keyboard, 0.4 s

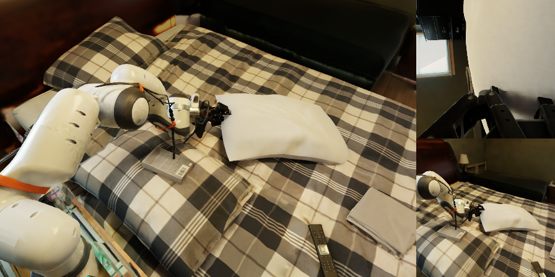R 114 828 824, 97 23 12, -23 97 -2, 34. Camera 1230, 0 77 64, 100 0 0

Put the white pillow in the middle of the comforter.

> f11 k1 j1 x34
